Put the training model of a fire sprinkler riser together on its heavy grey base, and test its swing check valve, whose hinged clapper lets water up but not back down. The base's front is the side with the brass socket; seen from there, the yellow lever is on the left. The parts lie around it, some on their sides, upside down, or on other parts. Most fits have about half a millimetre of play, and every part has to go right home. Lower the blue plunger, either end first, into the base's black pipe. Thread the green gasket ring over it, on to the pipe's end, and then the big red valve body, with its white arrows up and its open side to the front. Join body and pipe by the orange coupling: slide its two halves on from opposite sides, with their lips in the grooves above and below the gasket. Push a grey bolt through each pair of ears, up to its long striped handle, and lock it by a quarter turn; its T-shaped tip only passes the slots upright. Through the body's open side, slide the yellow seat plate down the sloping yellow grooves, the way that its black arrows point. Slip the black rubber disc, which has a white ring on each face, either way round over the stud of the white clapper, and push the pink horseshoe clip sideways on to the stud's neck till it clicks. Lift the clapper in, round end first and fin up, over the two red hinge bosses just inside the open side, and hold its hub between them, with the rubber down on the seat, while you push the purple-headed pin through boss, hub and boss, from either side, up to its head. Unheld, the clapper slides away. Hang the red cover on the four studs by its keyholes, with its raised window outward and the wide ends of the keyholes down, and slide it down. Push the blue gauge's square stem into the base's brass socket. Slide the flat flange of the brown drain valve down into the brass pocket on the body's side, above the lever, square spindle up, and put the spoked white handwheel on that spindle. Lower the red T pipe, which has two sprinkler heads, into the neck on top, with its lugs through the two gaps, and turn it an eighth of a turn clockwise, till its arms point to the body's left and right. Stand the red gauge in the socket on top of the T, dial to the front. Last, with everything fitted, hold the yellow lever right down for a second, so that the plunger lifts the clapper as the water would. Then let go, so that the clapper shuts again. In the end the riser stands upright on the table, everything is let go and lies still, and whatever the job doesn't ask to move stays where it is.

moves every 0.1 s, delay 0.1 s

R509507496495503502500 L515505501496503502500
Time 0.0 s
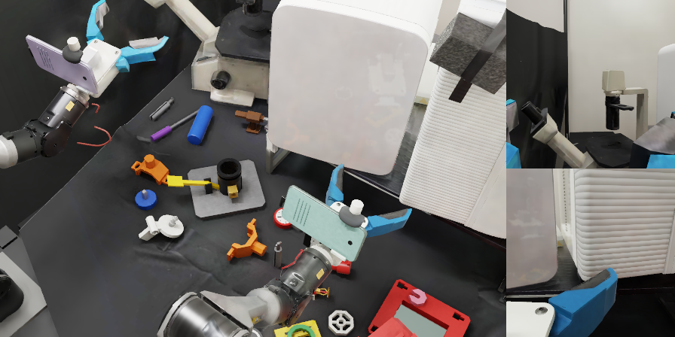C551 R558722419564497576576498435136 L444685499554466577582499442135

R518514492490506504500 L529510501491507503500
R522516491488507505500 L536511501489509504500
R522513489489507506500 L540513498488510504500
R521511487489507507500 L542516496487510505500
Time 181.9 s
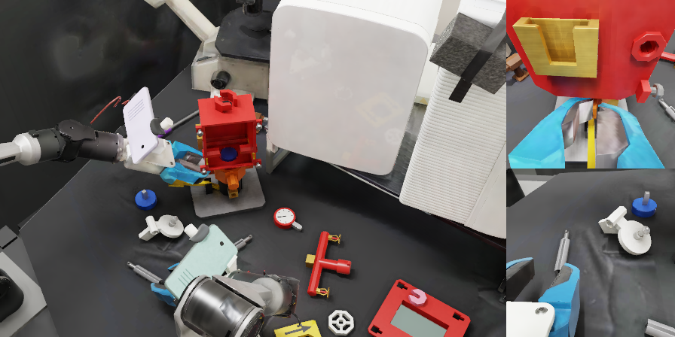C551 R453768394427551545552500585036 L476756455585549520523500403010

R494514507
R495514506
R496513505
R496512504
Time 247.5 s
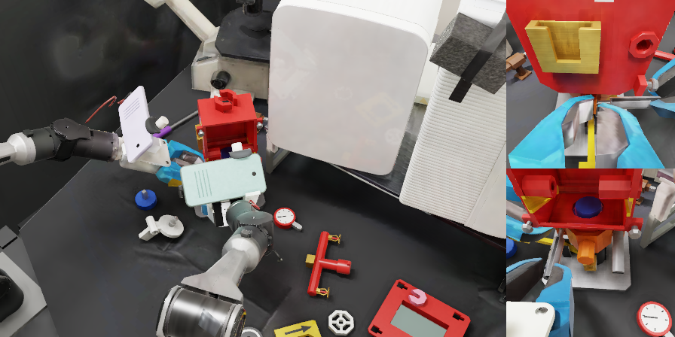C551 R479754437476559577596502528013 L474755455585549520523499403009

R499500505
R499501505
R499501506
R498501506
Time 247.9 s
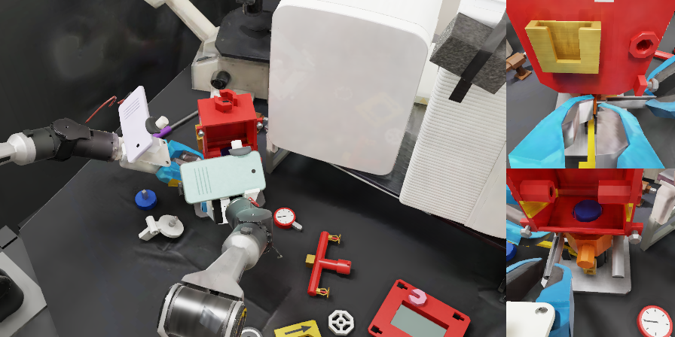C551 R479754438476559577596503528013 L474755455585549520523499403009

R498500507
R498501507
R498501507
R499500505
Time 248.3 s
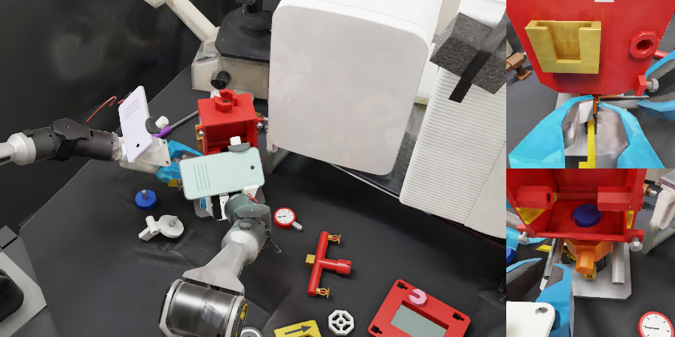C551 R478754440476559577596502528013 L474755455585549520523499403009

R499500504
R499501503
R500500500
hold
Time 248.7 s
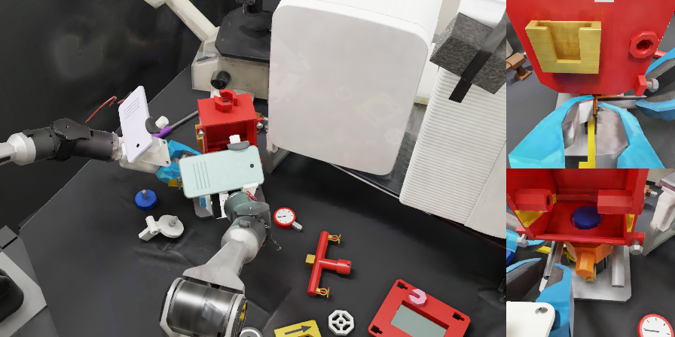C551 R478754441476559577596502528013 L474755455585549520523499403009

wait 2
R500500500498500507490
R500500500496500514490
R498500500495499520490
R498500500494499522490
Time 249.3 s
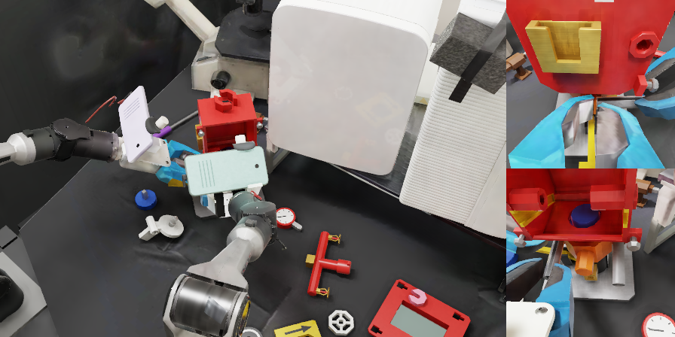C551 R478754441469559575595513528013 L474755455585549520523499403009

R498499500494499523490
R498498500494499524490
R498498500494500524490
R498498500494500524490
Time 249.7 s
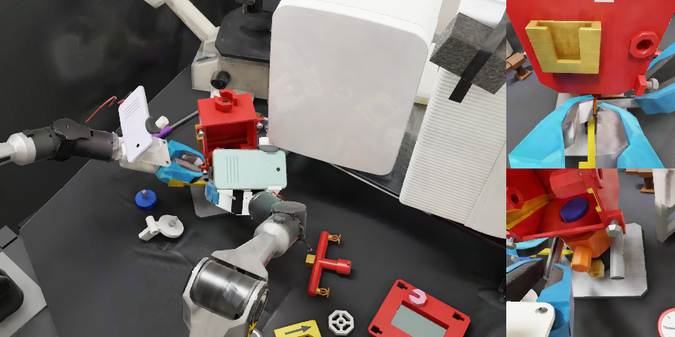C551 R479754441455554571589537528013 L474755455585549520523499403009

R498498500494500524490
R499498500494500524490
R499498500494500524490
R499499501495500523490
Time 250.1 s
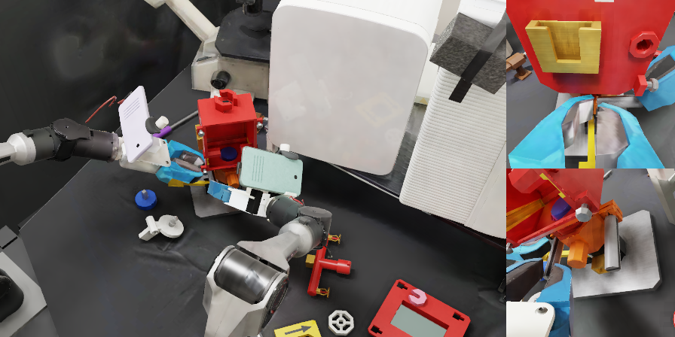C551 R479754441444546569578558525013 L474755455585549520523499403009

R499499501497501516490
R499498501499501509490
R499498501500501504490
R499498501
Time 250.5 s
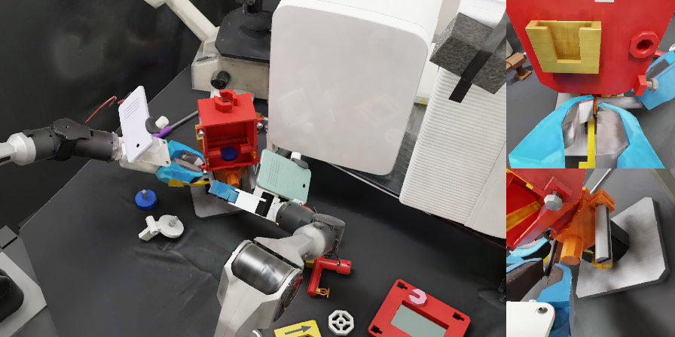C551 R479755441438539568568569522013 L474755455585549520523499403009

R499498501500500503514
R499498501500500503510
R499498501500500502507
R501498502
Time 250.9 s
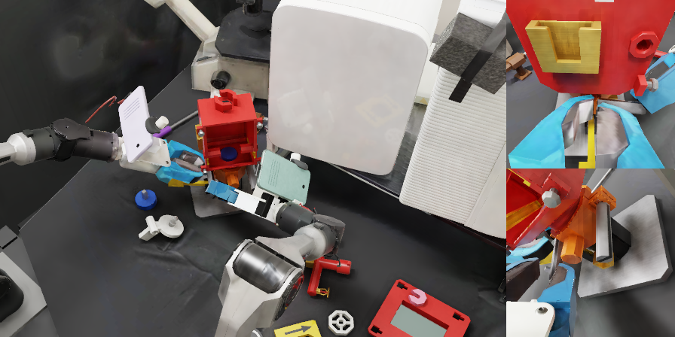C551 R478755441437538568567571522023 L474755455585549520523499403009

R501498501
R501498501
R500499500502500493500
R500500500504500486500
R500502500506500480500
R501502499507500477500
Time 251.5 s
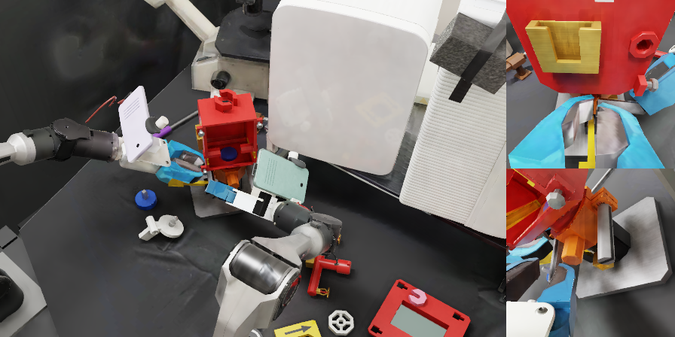C551 R478755441439541568571566523023 L474755455585549520523499403009

R502502500508500477500
R503502500508500477500
R504503500507501476500
R505505500507502476500
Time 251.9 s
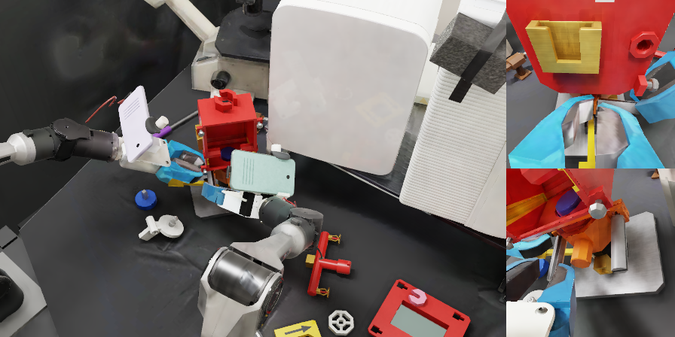C551 R477756441449549570584547528023 L474755455585549520523499403009

R505505499507502476500
R505506499506502476500
R506505499506503477500
R507504499506503477500
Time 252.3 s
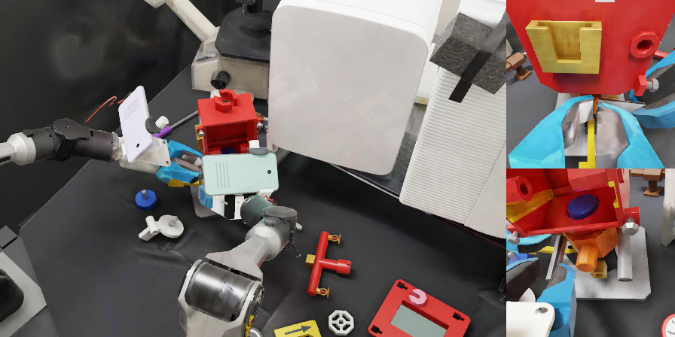C551 R476757441463556574593522530023 L474755455585549520523499403009

R507503498506503476500
R508502498506503476500
R508501498504503483500
R508501498502502490500
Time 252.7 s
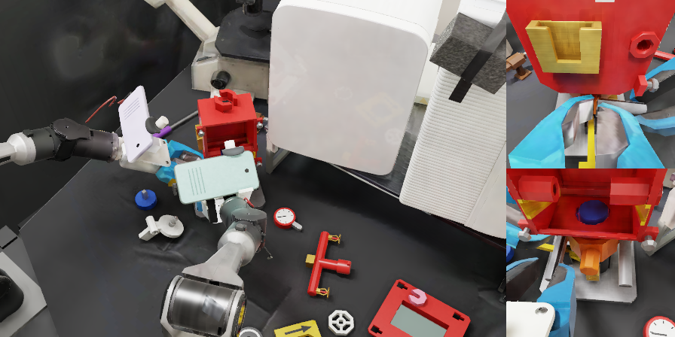C551 R476757441477558578596498529023 L474755455585549520523499403009

R507500498500502495500
R506500498500501497500
R507500498500501497477
R507500498500500496477
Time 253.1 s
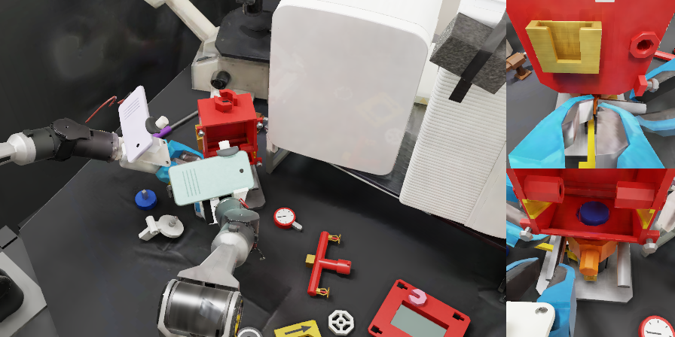C551 R477757441481559579596494528015 L474755455585549520523499403009

R504501497500500497486
R504501498500500498486
R503501498500500498486
R501500498498499507490
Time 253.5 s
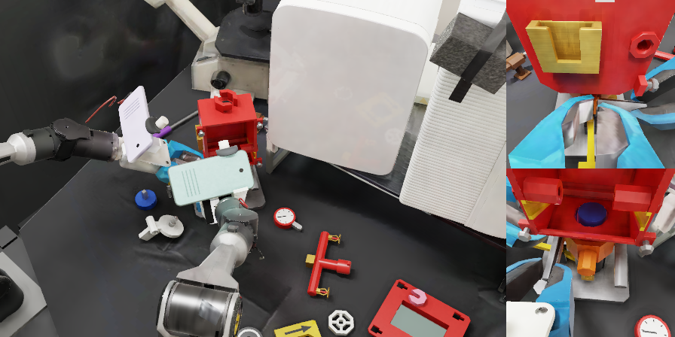C551 R477757441482559579596493528015 L474755455585549520523499403009

R501500498496498514490
R500500498494498521490
R498502498493497524490
R498502498493497525490
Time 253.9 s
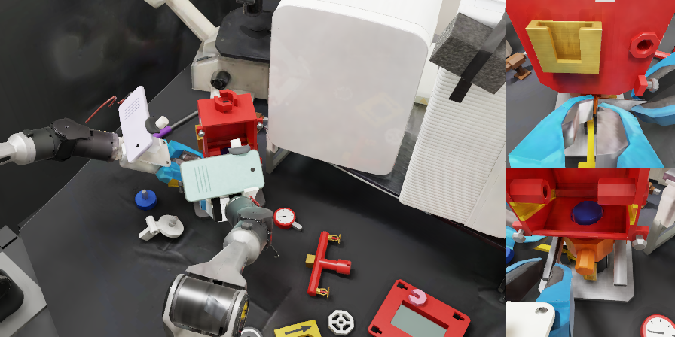C551 R478756441470558576595510529014 L474755455585549520523499403009

R498501498493497525490
R498501498493497525490
R498501498493497525490
R497501498493497525490
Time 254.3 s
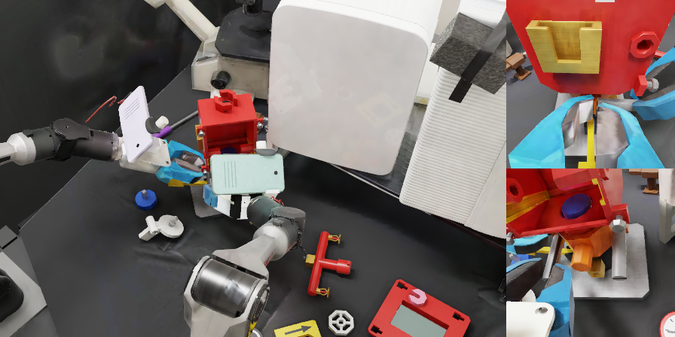C551 R478756441456553573590533530014 L474755454585549520523499403009

R497501498493497525490
R498501498493497525490
R498501498493497526490
R497501499495497519490
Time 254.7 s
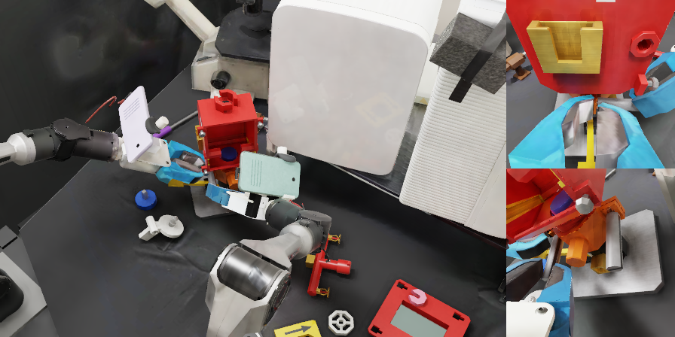C551 R478756441441543568576559529014 L474755454585549519523499403009

R497501499497498512490
R497500499498499507490
R497500499499500505490
R497500499499500504490
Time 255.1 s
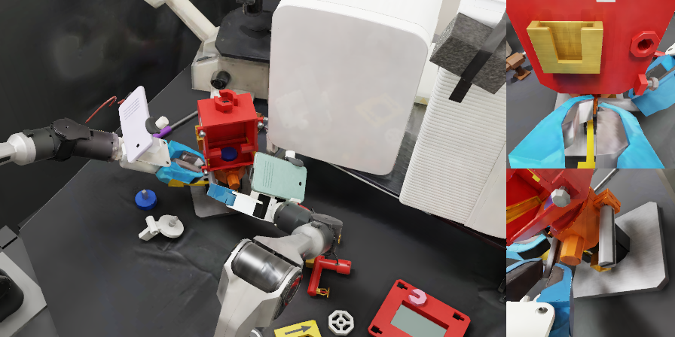C551 R478756441437540567571564529014 L474755454585549519523499403009

R497501499499499504490
R497501499499500504490
R497500499499500503490
R497500499
R497500499
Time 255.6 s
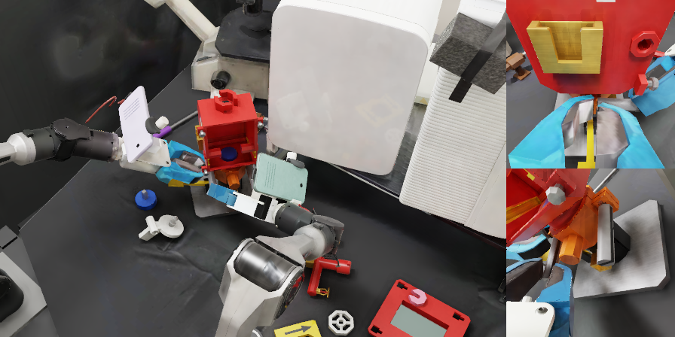C551 R478756441437538567570566528014 L474755454585549519523499403009

R498500499
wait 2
R499500499500499500514
R499500499500499500508
R499500499500500500505
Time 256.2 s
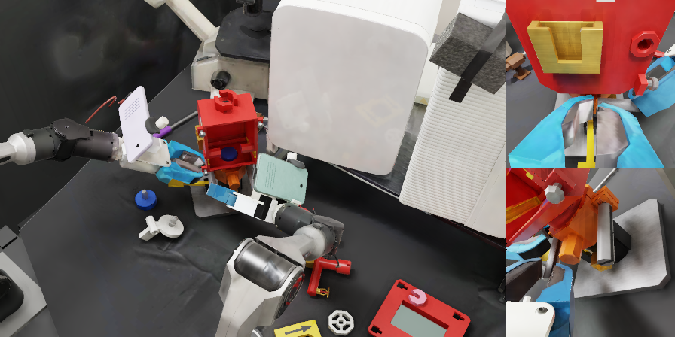C551 R478756441436538567569567528020 L474755454585549519523499403009

hold
R502500501
R503498503
R503498503502501493500
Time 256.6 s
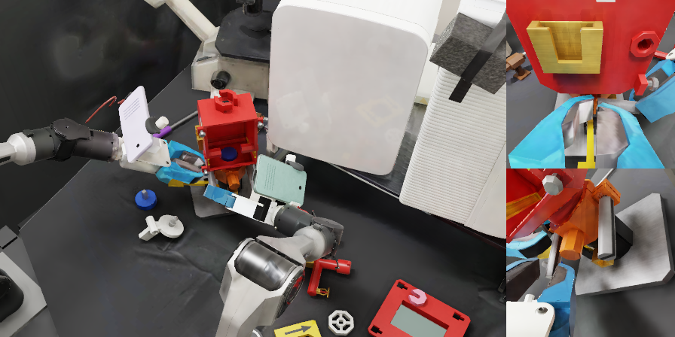C551 R477757440435538566568568528023 L474755454585549519523499403009

R503499503504501488500
R503500503505502484500
R502500502505502482500
R503501502505502481500
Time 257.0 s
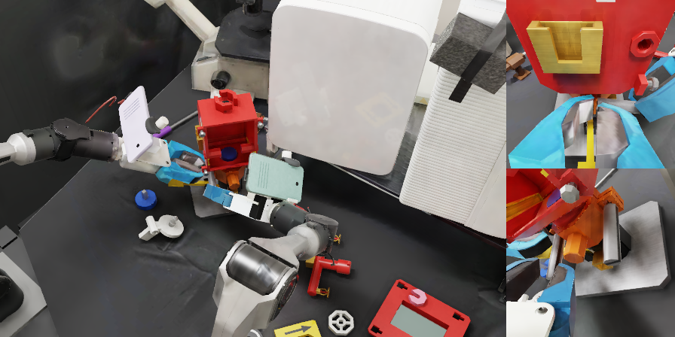C551 R477757440441544568576558529023 L474755454585549519523499403009

R504501502505502481500
R504501502504502487500
R504501502502502492500
R504501501501501496477
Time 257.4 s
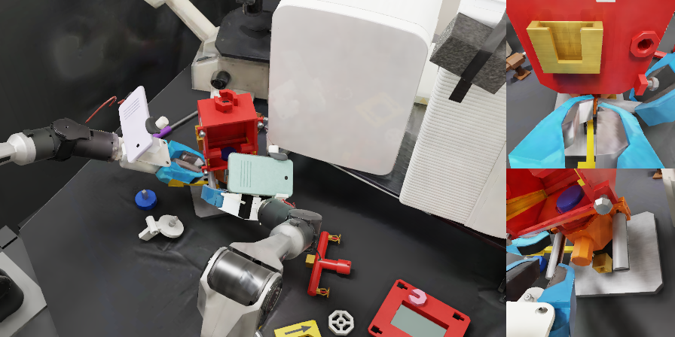C551 R477757440449550570584545530023 L474755454585549519523499403009

R504500502501501497477
R501498501501500498487
R502498501501500498487
R502498501501500498487
R501498501500500504490
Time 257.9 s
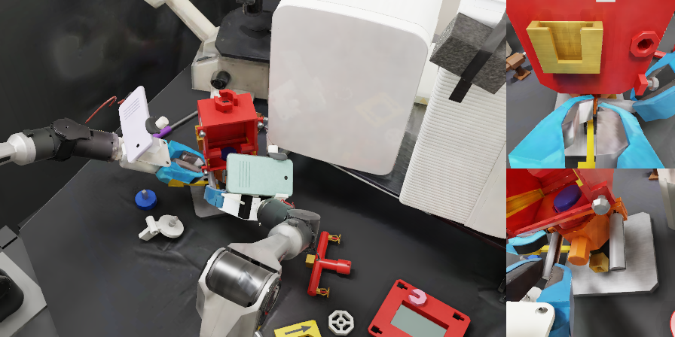C551 R477757440450550570585544529014 L474755454585549519523499403009

R501498501498499510490
R500498500497498515490
R499497500496498519490
R498497500495498519490
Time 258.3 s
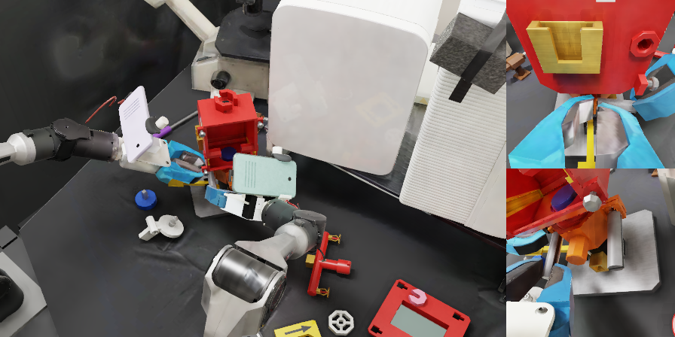C551 R477757440445547569581551530014 L474755454585549519523499403009

R498497500495498520490
R499497500496499515490
R499497500498500509490
R499498500499500505490
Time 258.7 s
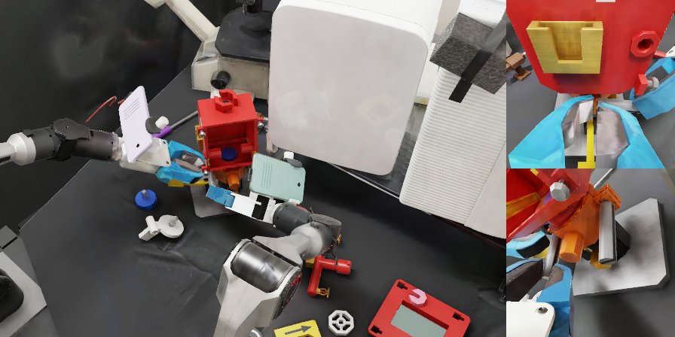C551 R477757440437540567571564528014 L474755454585549519523499403009

R499498500500500504490
R499498501500500504490
R499498500500500504490
R499498500
